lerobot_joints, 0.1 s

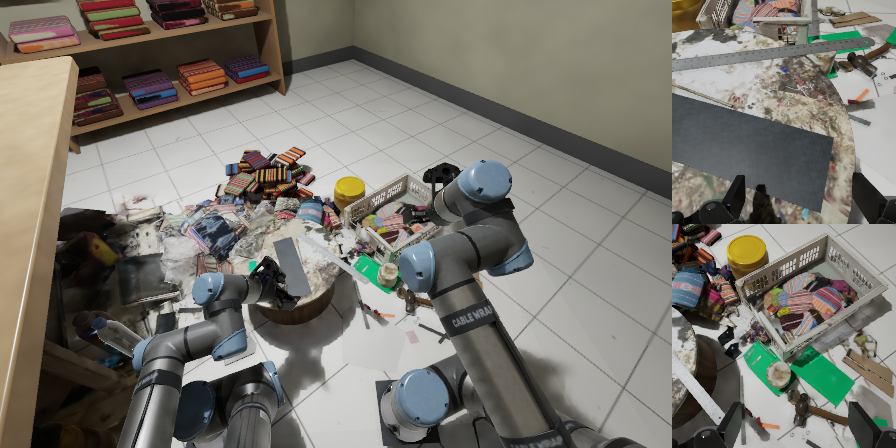R joints -72 -54 -112 -76 82 15, 378 -333 276, 48 0 -88, 0 -100 0, 88. L joints -73 -49 -151 -54 53 64, 321 64 38, 38 -51 -77, -80 -60 0, 88. Camera -118 -65 846, 66 -3 -75, -5 -100 0
{"right_j1.pos": -72.1, "right_j2.pos": -54.2, "right_j3.pos": -112.1, "right_j4.pos": -76.5, "right_j5.pos": 81.7, "right_j6.pos": 15.3, "right_grip.pos": 100, "left_j1.pos": -73.3, "left_j2.pos": -48.9, "left_j3.pos": -150.6, "left_j4.pos": -54.4, "left_j5.pos": 53.2, "left_j6.pos": 63.9, "left_grip.pos": 100}

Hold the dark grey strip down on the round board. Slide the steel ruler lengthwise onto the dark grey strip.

{"right_j1.pos": -71.4, "right_j2.pos": -55.6, "right_j3.pos": -112.0, "right_j4.pos": -76.1, "right_j5.pos": 82.1, "right_j6.pos": 14.2, "right_grip.pos": 100, "left_j1.pos": -73.3, "left_j2.pos": -49.0, "left_j3.pos": -150.7, "left_j4.pos": -54.1, "left_j5.pos": 53.1, "left_j6.pos": 63.9, "left_grip.pos": 100}
